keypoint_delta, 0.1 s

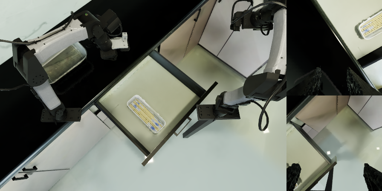R 404 581 527, -3 90 44, 100 3 2, 94. L -155 725 491, 17 98 11, 18 8 -98, 41. Camera 894, -1 93 36, 100 1 0

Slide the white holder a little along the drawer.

L559541452470502492509503483
